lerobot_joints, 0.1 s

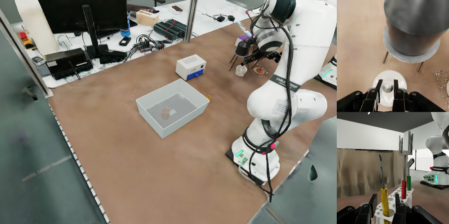R joints -13 53 41 -113 41 95 -143, 256 -124 159, -84 54 4, 54 84 1, 35. L joints -38 25 -16 -120 65 152 -95, 409 28 107, 49 -10 -87, -22 -98 -1, 23. Camera -57 1133 788, 48 -45 -76, -62 -78 7
{"right_j1.pos": -12.9, "right_j2.pos": 53.0, "right_j3.pos": 40.8, "right_j4.pos": -113.5, "right_j5.pos": 40.6, "right_j6.pos": 95.5, "right_j7.pos": -143.1, "right_grip.pos": 40, "left_j1.pos": -38.2, "left_j2.pos": 25.1, "left_j3.pos": -16.4, "left_j4.pos": -120.1, "left_j5.pos": 64.9, "left_j6.pos": 152.2, "left_j7.pos": -95.3, "left_grip.pos": 26}

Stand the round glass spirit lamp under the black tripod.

{"right_j1.pos": -12.9, "right_j2.pos": 53.0, "right_j3.pos": 40.8, "right_j4.pos": -113.5, "right_j5.pos": 40.6, "right_j6.pos": 95.5, "right_j7.pos": -143.1, "right_grip.pos": 41, "left_j1.pos": -39.0, "left_j2.pos": 28.0, "left_j3.pos": -16.4, "left_j4.pos": -116.8, "left_j5.pos": 65.9, "left_j6.pos": 151.8, "left_j7.pos": -95.8, "left_grip.pos": 0}
